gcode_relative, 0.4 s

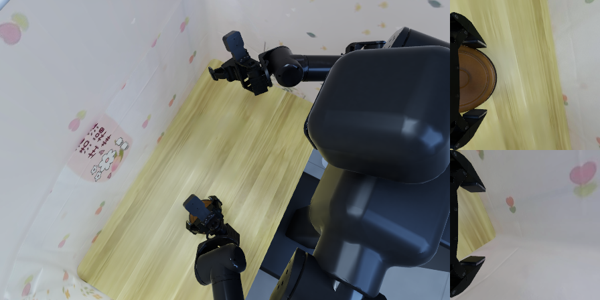R 476 -285 215, 74 -34 -58, -42 -91 0, 106. L 308 192 56, 57 -14 -81, -23 -97 0, 104. Camera 185 221 1087, 14 -25 -96, -88 -48 0

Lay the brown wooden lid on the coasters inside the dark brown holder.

T1 G91 G1 X0.0 Y0.0 Z0.0 A0.0 B0.0 C0.0 S107.4
T2 G91 G1 X-2.1 Y0.1 Z-8.3 A0.9 B3.6 C0.1 S93.0
